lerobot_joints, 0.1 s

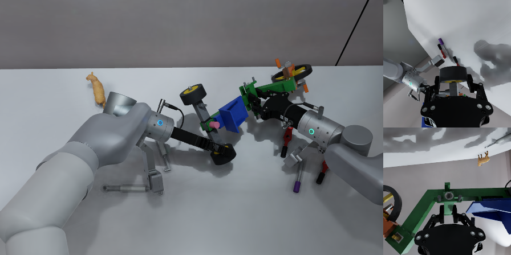R joints 78 37 -107 -67 -81 6 -16, 641 -69 138, 64 71 -30, -68 70 22, 16. L joints -87 19 126 -42 66 -41 58, 519 20 103, -10 -85 -52, 49 42 -77, 55. Camera 110 81 1052, 44 0 -90, 1 -100 0
{"right_j1.pos": 78.1, "right_j2.pos": 37.1, "right_j3.pos": -106.9, "right_j4.pos": -67.3, "right_j5.pos": -81.3, "right_j6.pos": 6.3, "right_j7.pos": -15.9, "right_grip.pos": 23, "left_j1.pos": -86.7, "left_j2.pos": 18.7, "left_j3.pos": 126.2, "left_j4.pos": -41.7, "left_j5.pos": 65.8, "left_j6.pos": -40.9, "left_j7.pos": 58.2, "left_grip.pos": 78}

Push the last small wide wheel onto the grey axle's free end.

{"right_j1.pos": 78.1, "right_j2.pos": 37.2, "right_j3.pos": -106.8, "right_j4.pos": -67.2, "right_j5.pos": -81.2, "right_j6.pos": 6.5, "right_j7.pos": -15.9, "right_grip.pos": 0, "left_j1.pos": -86.5, "left_j2.pos": 18.8, "left_j3.pos": 126.0, "left_j4.pos": -42.1, "left_j5.pos": 65.6, "left_j6.pos": -40.7, "left_j7.pos": 58.0, "left_grip.pos": 62}
